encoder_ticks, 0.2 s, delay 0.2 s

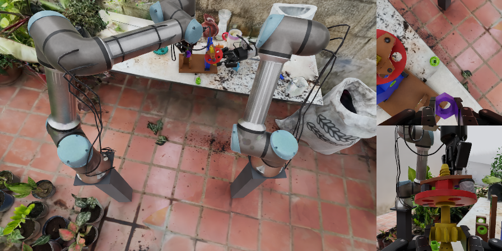R joints 73 -51 87 -42 -35 5, 525 -205 122, -30 95 -6, 95 31 1, 45. L joints 37 -67 76 -102 -90 -89, 506 -44 198, 2 -4 -100, -58 81 -4, 30. Camera -341 3 944, 49 -4 -87, -4 -100 2
2878,1464,3037,1575,1648,2101,45,2466,1291,2909,891,1024,1036,30

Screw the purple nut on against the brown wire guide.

2878,1464,3037,1575,1648,2101,5,2458,1273,2840,919,1006,535,0
